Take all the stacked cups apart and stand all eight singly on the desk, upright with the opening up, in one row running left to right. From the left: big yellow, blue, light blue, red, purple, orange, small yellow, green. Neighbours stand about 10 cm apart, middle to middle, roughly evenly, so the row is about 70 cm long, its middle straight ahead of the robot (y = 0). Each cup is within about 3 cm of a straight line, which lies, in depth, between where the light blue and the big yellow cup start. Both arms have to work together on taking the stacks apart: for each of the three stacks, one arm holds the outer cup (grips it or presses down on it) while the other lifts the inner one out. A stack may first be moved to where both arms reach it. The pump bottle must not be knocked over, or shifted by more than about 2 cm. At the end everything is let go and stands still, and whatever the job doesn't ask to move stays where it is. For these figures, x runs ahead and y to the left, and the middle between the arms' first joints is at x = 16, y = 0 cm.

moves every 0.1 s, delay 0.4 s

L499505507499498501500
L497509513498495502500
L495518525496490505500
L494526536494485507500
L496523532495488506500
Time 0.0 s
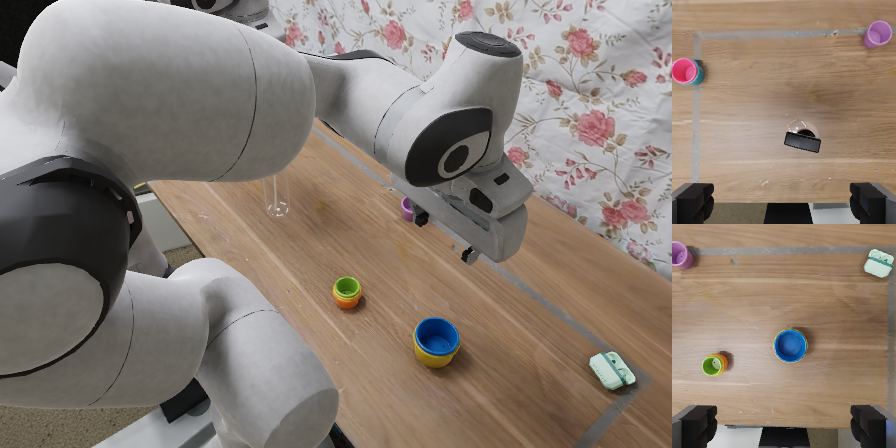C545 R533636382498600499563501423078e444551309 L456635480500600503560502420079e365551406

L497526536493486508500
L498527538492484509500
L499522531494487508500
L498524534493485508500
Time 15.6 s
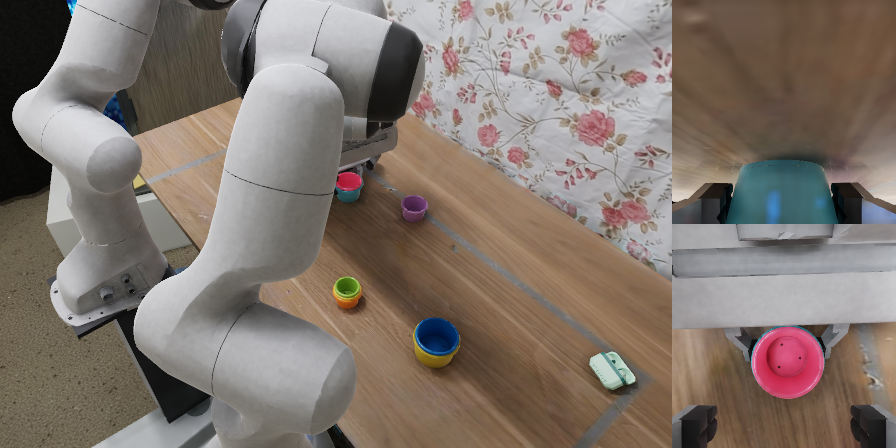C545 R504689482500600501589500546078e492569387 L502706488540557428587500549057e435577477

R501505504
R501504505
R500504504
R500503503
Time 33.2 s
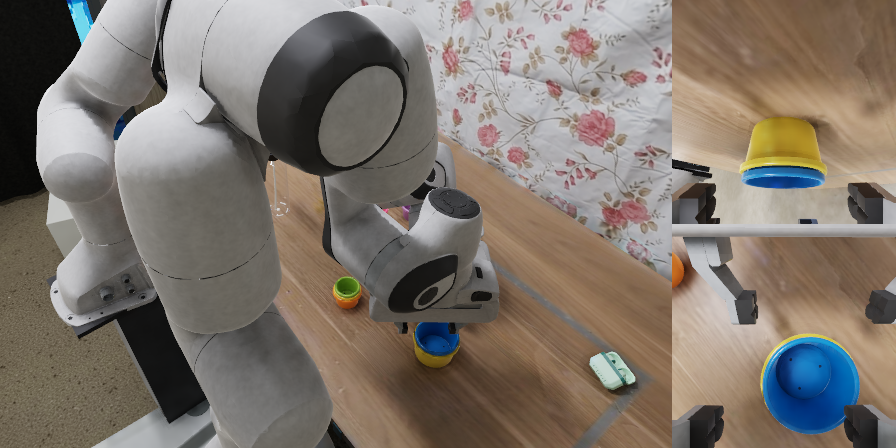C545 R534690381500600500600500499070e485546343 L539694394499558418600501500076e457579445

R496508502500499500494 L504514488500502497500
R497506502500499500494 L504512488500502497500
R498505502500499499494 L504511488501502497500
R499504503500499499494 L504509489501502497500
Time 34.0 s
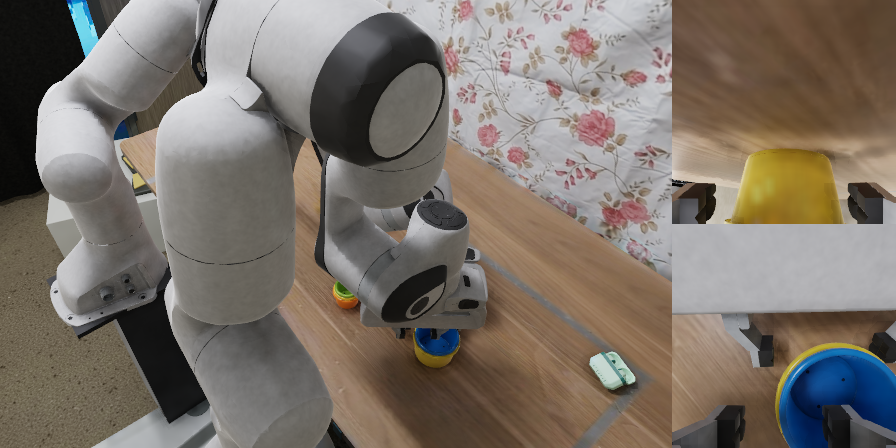C545 R531697382499600500600501498045e491548348 L538703389498557418600503500076e461586444

R499502501500500500495 L502505494501502497500
L502504494501502497500
L502504495501502497500
L502504496501502497500
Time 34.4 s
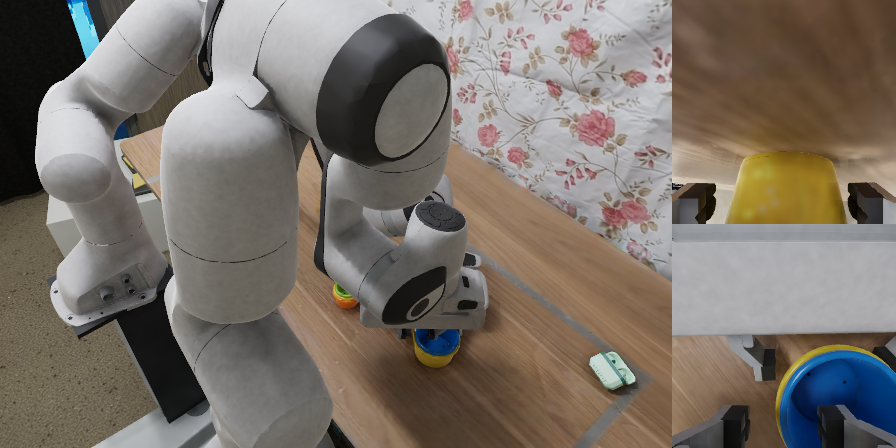C545 R530697382500600500600500499037e492549348 L539704387499557418600503500076e462587444

L502504496501502497500
L502503496501502497500
L502503497500501497500
L501502499
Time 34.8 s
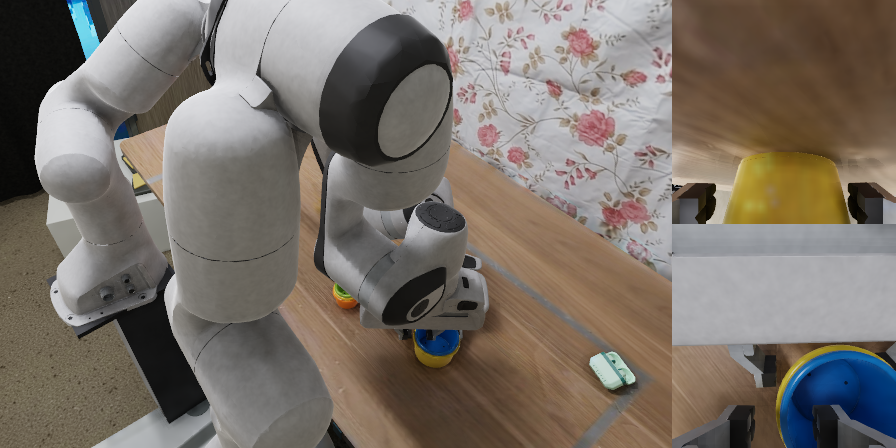C545 R530698382499600500600501499033e493549349 L539704386499557418600503500076e462587443

L501502501500501499495
L500501502501501500495
L500500502501500500494
L499500501500500500494
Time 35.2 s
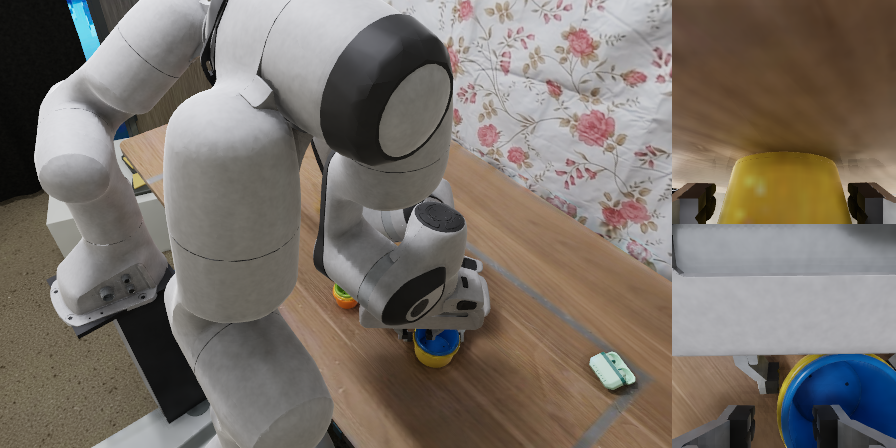C545 R530698383500600500600500498033e493549349 L539705384499557418600501499076e462588442

L499500501500500500495
L498500501500500500495
L498500501500500500507
L498500501
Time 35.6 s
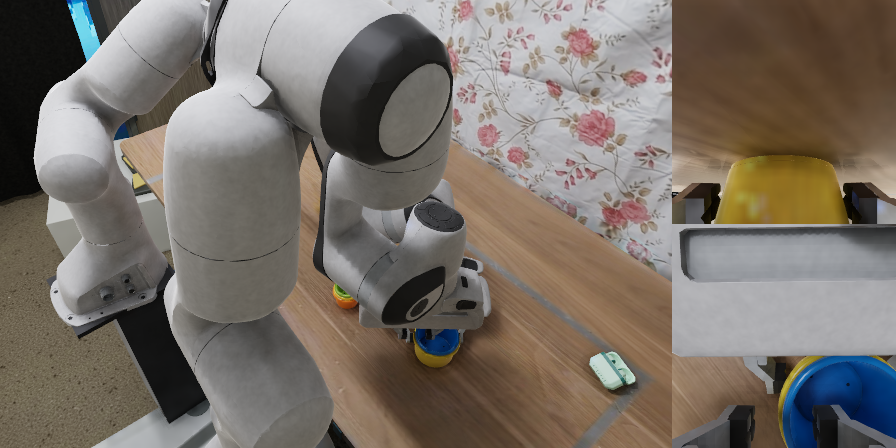C545 R530698383500600500600500498033e493549349 L539705384499557418600500499071e462588442

hold
hold
hold
L498500501
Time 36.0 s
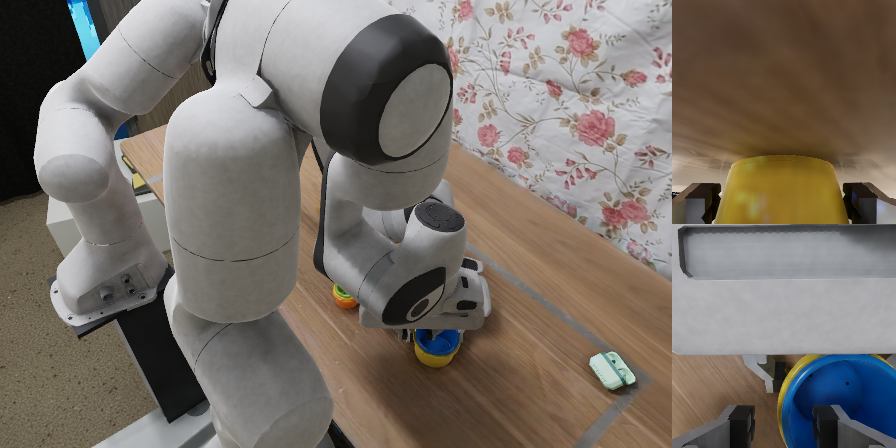C545 R530698383500600500600500499033e493549349 L539705384499557418600500499071e462588442

L498500501
L498500501
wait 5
R500500500500500500495
R500500500500500500495
R500500500500500500494
R500500500500500500494
R500500500500500500494
R500500500500500500494
R500500500500500500494
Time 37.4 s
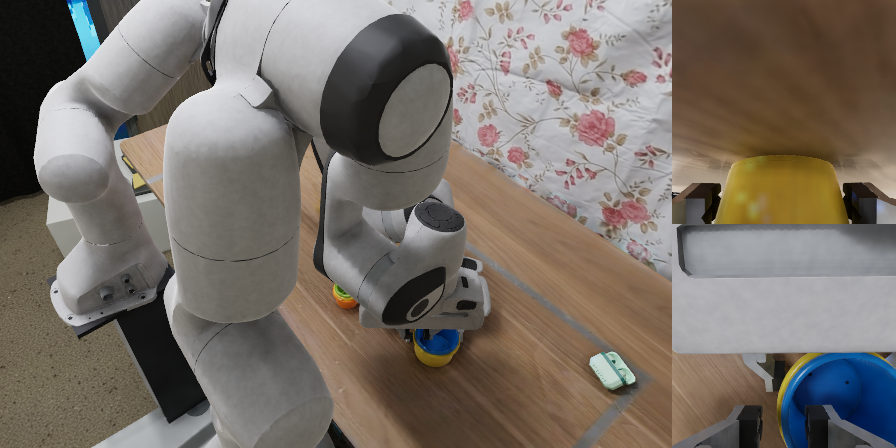C545 R530698383500600500600500499026e493549349 L539705384499557418600500499071e462588442

R500500500500500500494
R500500500500500500495
R500500500500500500495
R500500500500500500495
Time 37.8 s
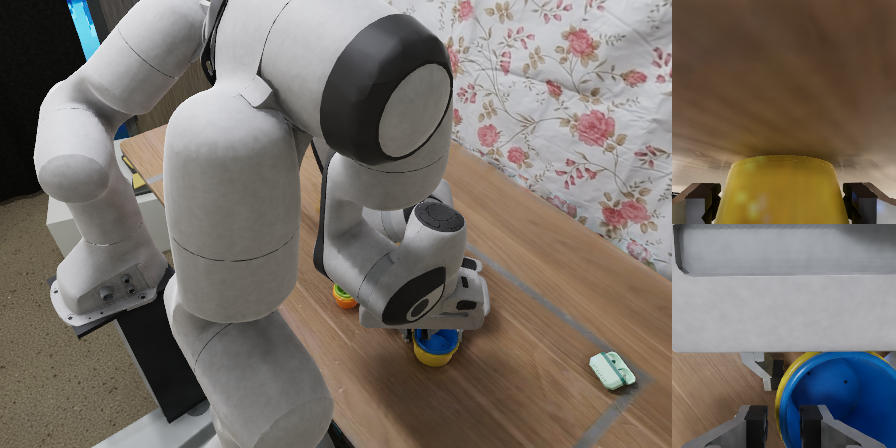C545 R530698383500600500600500499012e493549349 L539705385499557418600500499071e462588442

R500500500500500500495
R500500500500500500495
R499498499500500500507
R498497498
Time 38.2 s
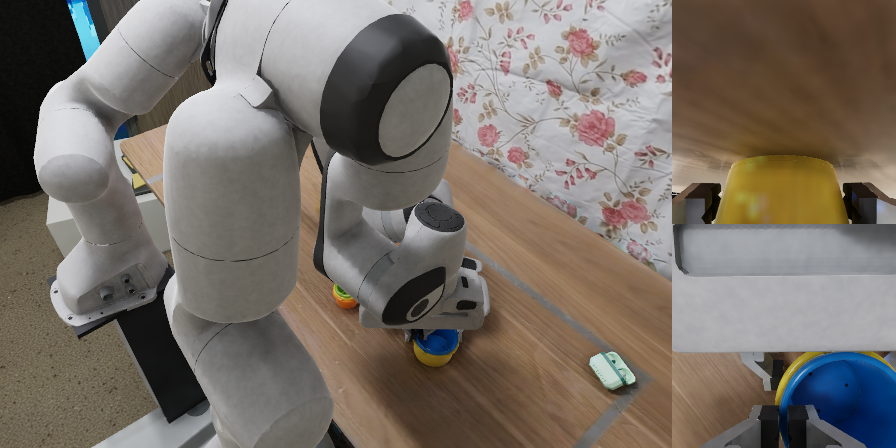C545 R530698383500600500600500499005e493549349 L539705385499557418600500499071e462588442

R498494498
R498491498
R498487498
R498483497
R497478496
R497475495
R497468495
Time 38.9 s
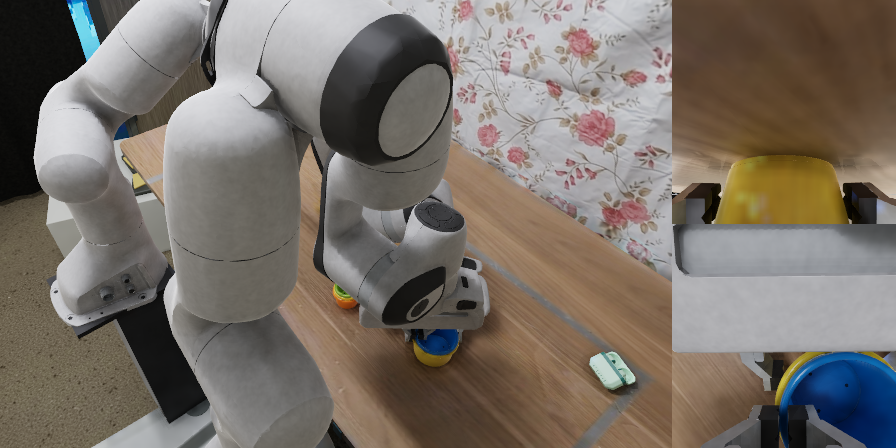C545 R530698383500600500600500499005e492549349 L539705385499557418600500499071e462588442

R497464495
R495461494
R494460494
R493460494
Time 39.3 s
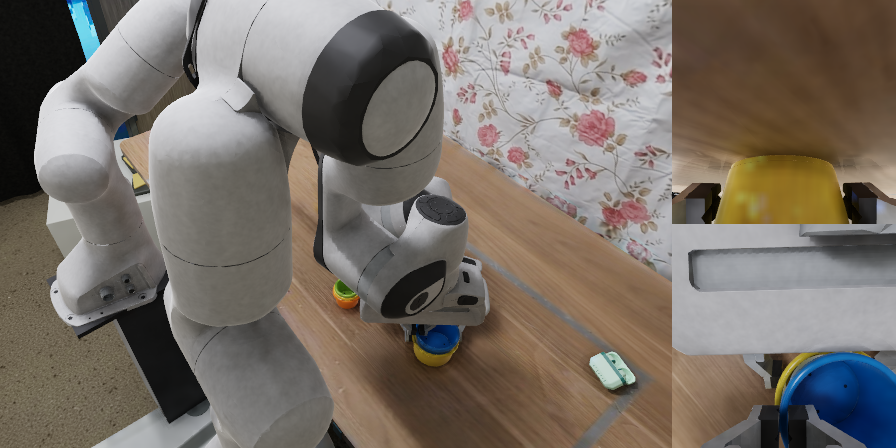C545 R531695383500600500600500497005e489547346 L539705385499557418600500499071e462588442

R492460494
R491470493
R491480493
R491489493
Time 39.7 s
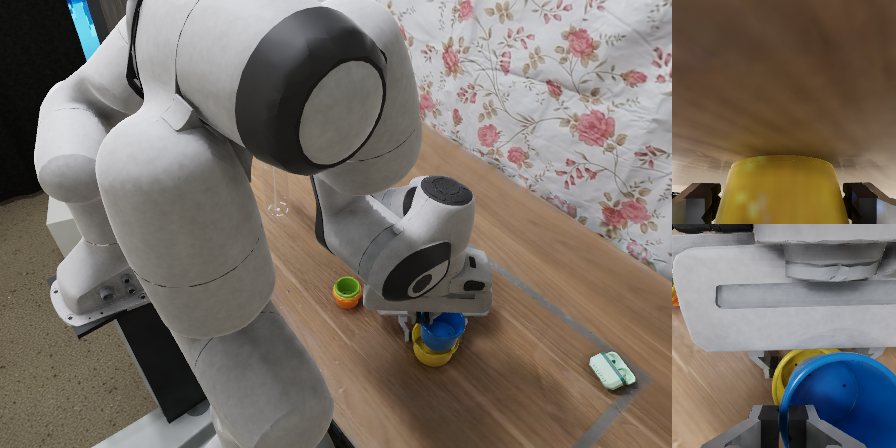C545 R532686384500600500600500497005e479545340 L539705385499557418600500499071e462588442

R491495493
R491496494500498502500
R492496495500498502500
R493496496
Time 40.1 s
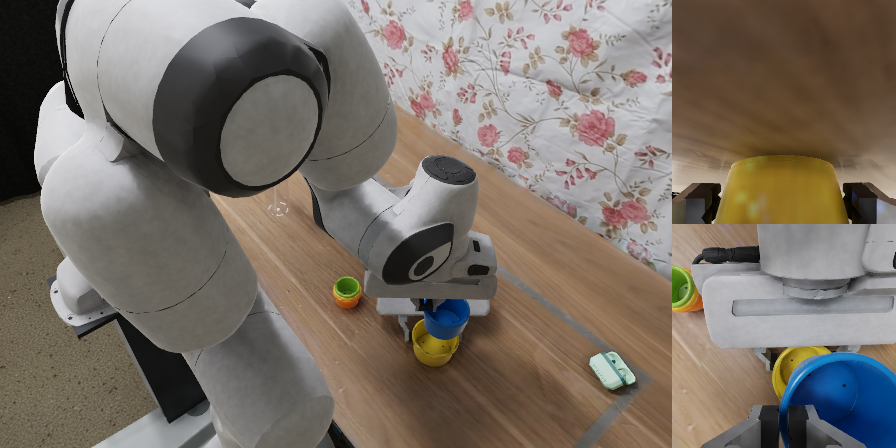C545 R532678383501600500600499497005e470544334 L539705385499557418600500499071e462588442

R495496498
R497497499
hold
hold
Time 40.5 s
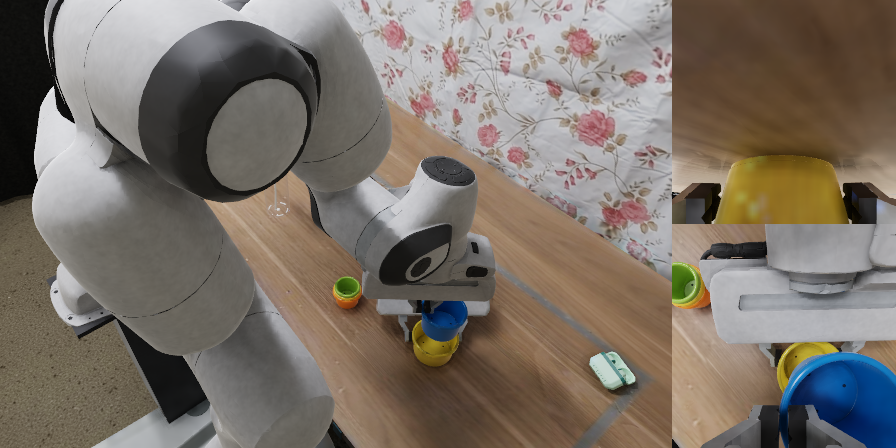C545 R531678382500600500600500497005e468544333 L539705385499557418600500499071e462588442

hold
R501502500
R502502500
R502502500
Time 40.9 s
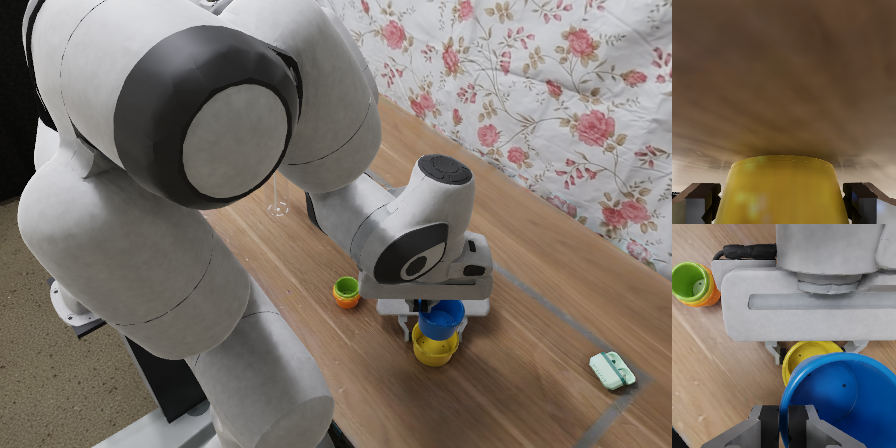C545 R529677382500600500600500499005e466544331 L539705385499557418600500499071e462588442

R502502500
R502502500
R502502500
R502502500
R502502500 L499496504
R502501501 L497491507
R502501501 L492488518
R502500502 L487485527500499500500
R502500502 L483481538500498500500
R502499502 L482477544
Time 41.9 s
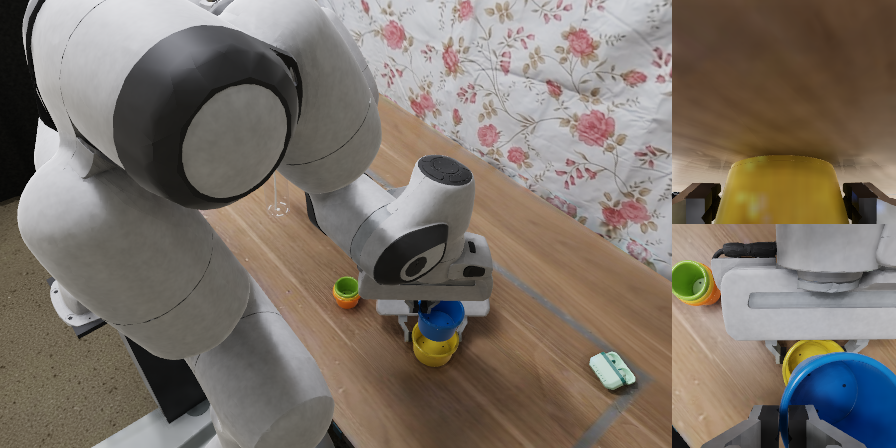C545 R529677382500600500600500498005e466544331 L539705385499557418600500499071e462587442

L482475544501498500500
L487470544501497500500
L491466542501497500500
L494463542501497500500
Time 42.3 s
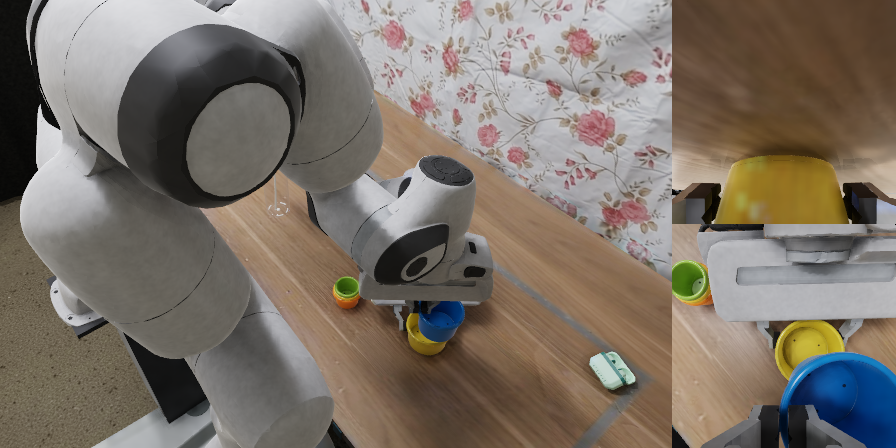C545 R529677382499600500600501498005e466544331 L536704392501557418600500501071e460585446

L496470530
L498469529502498501500
L500468529502497501500
L502464533501496502500
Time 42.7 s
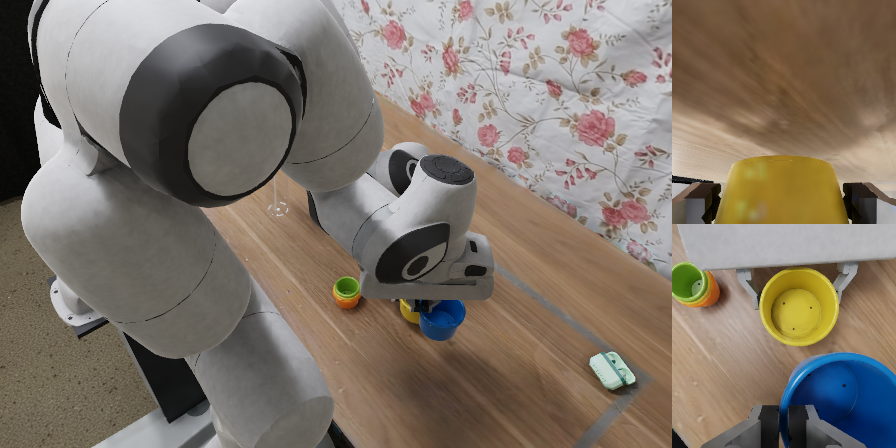C545 R530677382500600500600500498005e466544332 L534699403504556417600500504071e455580450

L501469526501497502500
R497500506 L501467529501496503500
R495501512500502500500 L502466530501496503500
R494501517500503500500 L503463534501495503500
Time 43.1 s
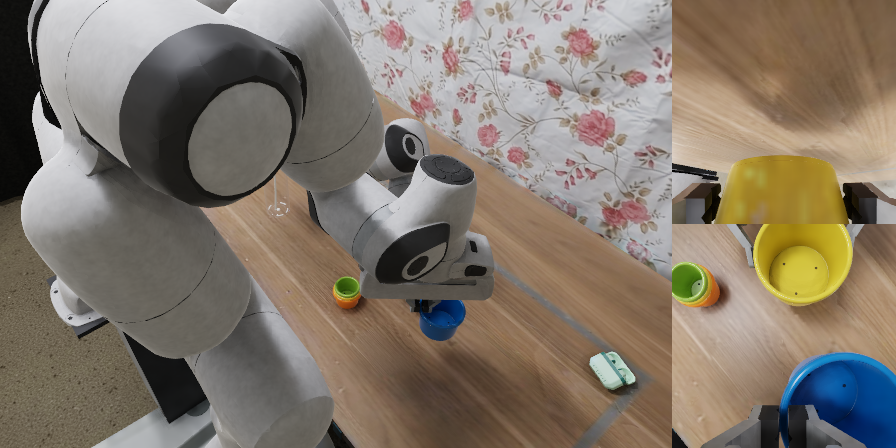C545 R530677382500600500600500498005e466544332 L534691413507556418600498507071e450574452

R495501515500504500500 L502469526501496503500
R492501524500507500500 L502468529501495503500
R488500532500509501500 L502467531501495503500
R485500540501511501500 L503465536501495503500
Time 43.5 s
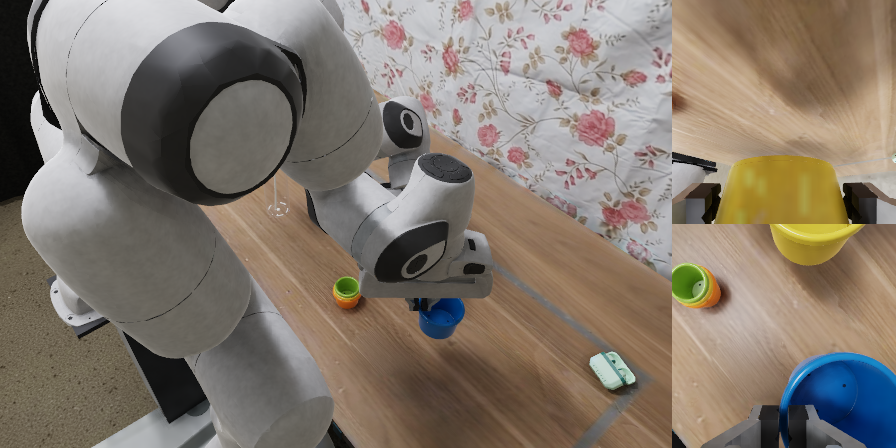C545 R529677383500600500600500499005e466544332 L535684422510556418599498510071e447571453

R487501532501509501500 L502470529501496503500
R487501534500510501500 L501470532500495503500
R486501537500512501500 L500471534500495503500
R484501544500514501500 L499469539500494503500
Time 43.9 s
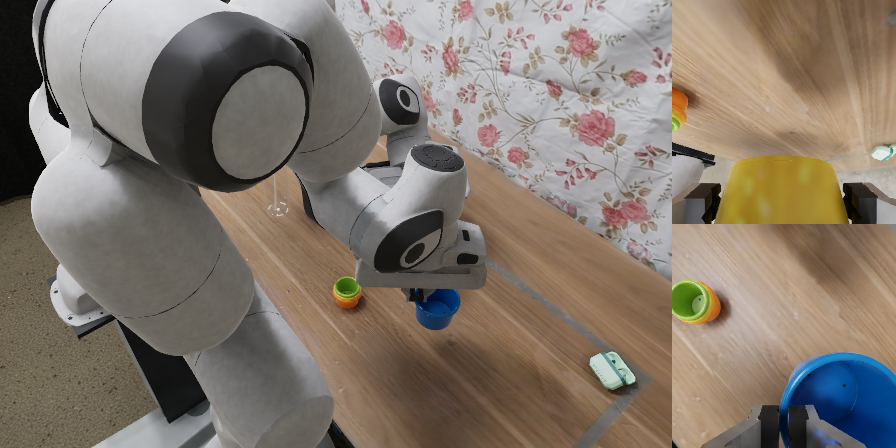C545 R528677387501600499600499496005e467544334 L536678429513556418599498514071e443568454

R487501535500511501500 L500474531500496503500
R487501536500512502500 L498475533500495502500
R487502536500513502500 L496476535500495502500
R486501541500515501500 L494475540500494503500
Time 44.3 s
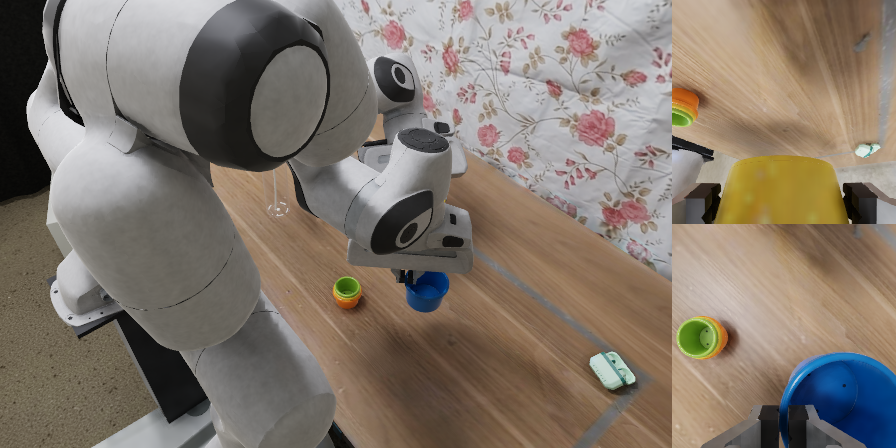C545 R525677398501600500599499488005e470544338 L536671440517557419598498519071e439565455

R488501532499511501500 L495478531500495503500
R488501533499512501500 L493479534500495503500
R488501534498513501500 L491480535500495502500
R486500539498515501500 L489480541500494502500
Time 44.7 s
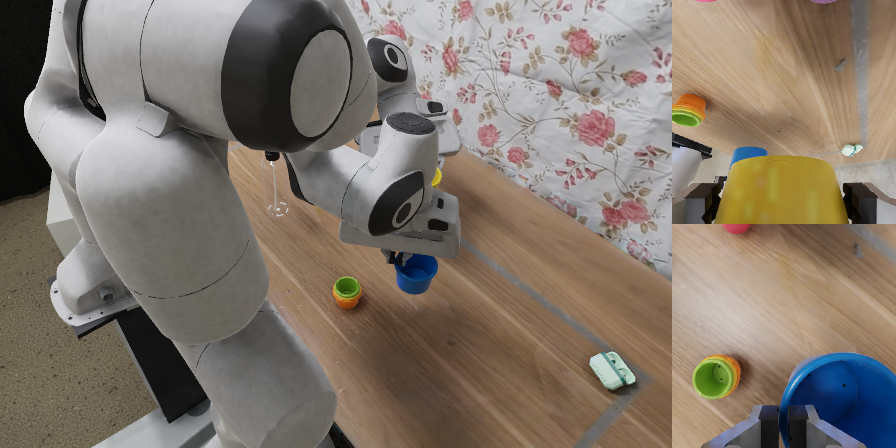C545 R521677409501600501597499478005e473544342 L534667451520557420597498523071e436564457

R488500530498511501500 L492482532500496502500
R488500531498512501500 L489483533500496502500
R488500532497513501500 L488484535500495502500
R487500537497515501500 L485485540500495502500
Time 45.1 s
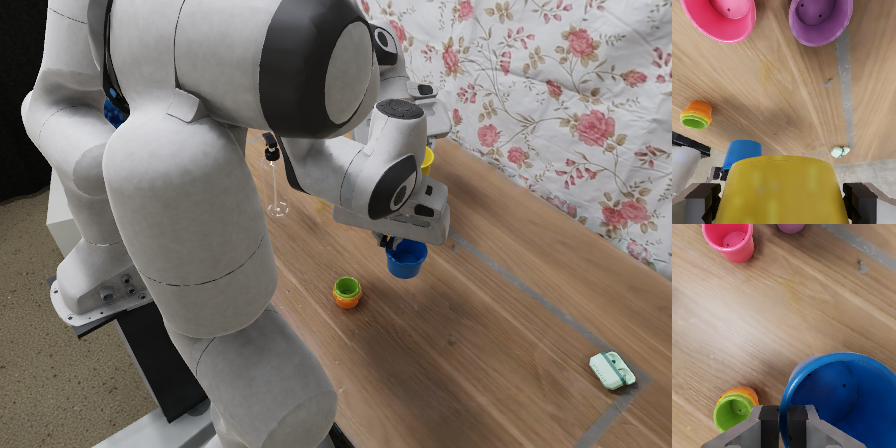C545 R518677419501600502595500468005e476545346 L531664461524557421596498528071e433562459

R489500529497512501500 L489486531500496502500
R488500530497512501500 L487487533500496501500
R488500531497513500500 L486487534500496501500
R487499536497515500500 L483488539500495501500
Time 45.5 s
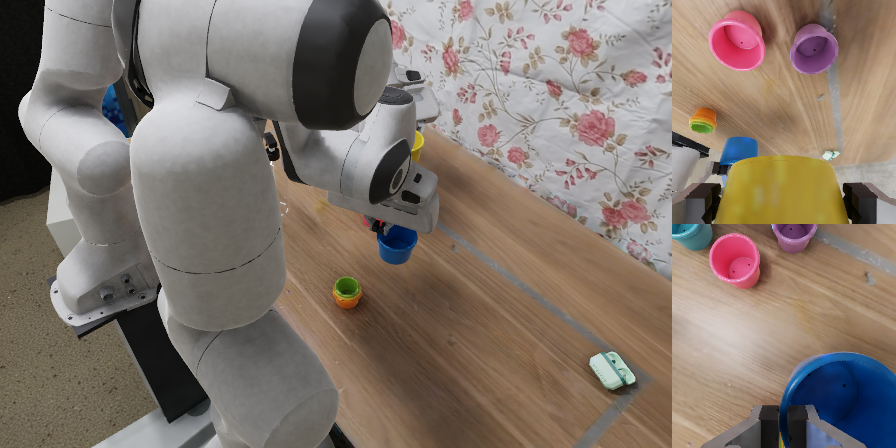C545 R516677427500600502591501459005e480546350 L528662470527557422595499532071e431562460

R489499529497512500500 L487488531500496501500
R489500530497513500500 L486489533500496500500
R489500532497514500500 L485490534501497500500
R488499536497515499500 L482491539501496500500
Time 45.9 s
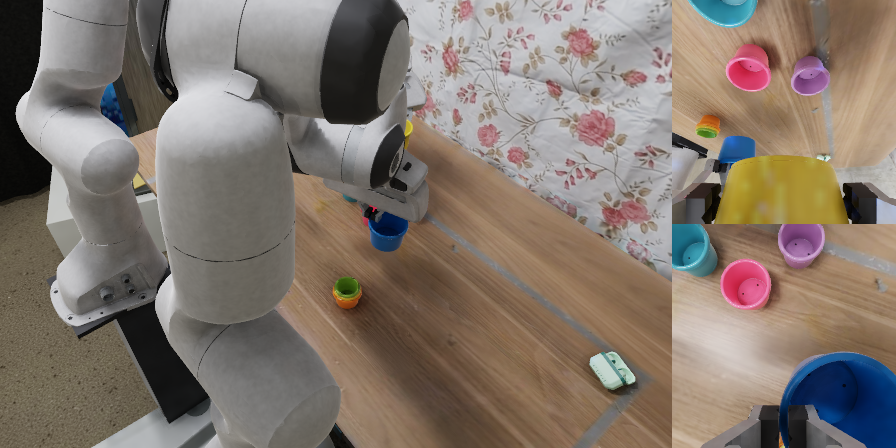C545 R512677437500600502585502448005e484548355 L523662482531557424593500537071e429562463

R491499528497512499500 L487491530
R491499529497512499500 L485494531500497499500
R492499531497514499500 L483497533500497499500
R491499536497515499500 L479500537500497499500
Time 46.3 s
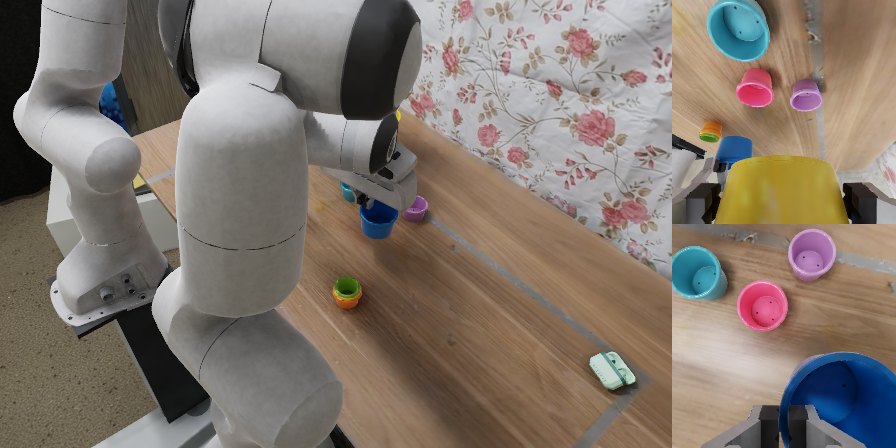C545 R509678445499600502580502440005e486550359 L518662490534557425591501542071e427562465

R493499528497512499500 L485499530
R492499530497512499500 L483503530500498500500
R492499532497513498500 L482506530500497500500
R490498538497515498500 L478510533500497500500
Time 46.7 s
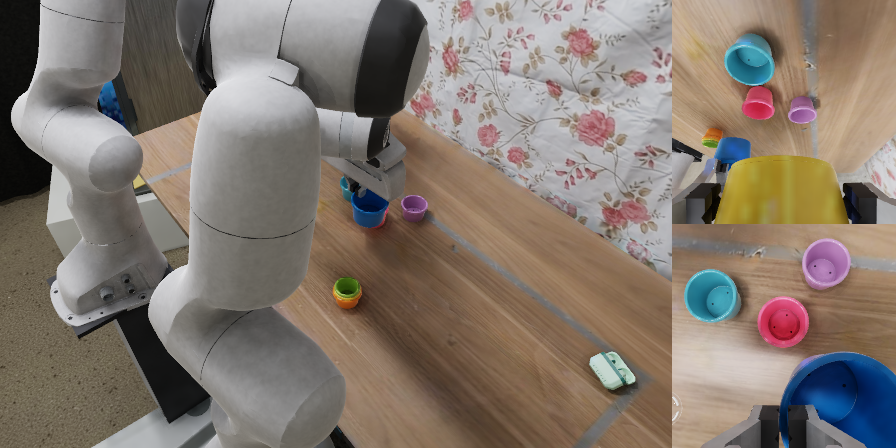C545 R506678454499600503573503431005e488553364 L512662499538557427589500546071e425562467

R492498530497512498500 L484506527
R491498531497512498500 L481510526499498499500
R491498533497513498500 L479513525499498499500
R490498538497515498500 L475517526500497499500
